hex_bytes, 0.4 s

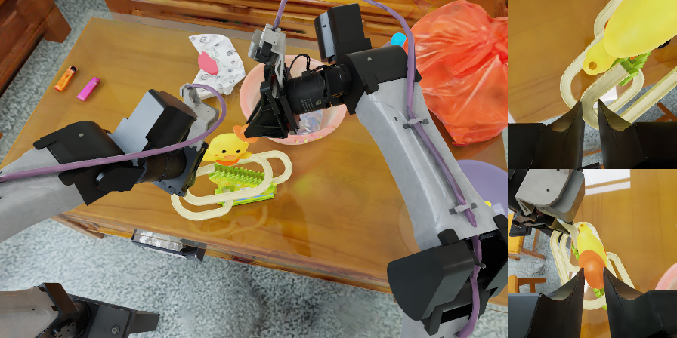R -8 464 302, -92 40 1, 13 27 95, 21. L -128 548 241, 27 85 44, 85 0 -52, 17. Camera 705, 0 90 43, 100 0 0

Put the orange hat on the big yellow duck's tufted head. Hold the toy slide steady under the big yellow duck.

7E47F6843800800800D5B800800800800800800E24
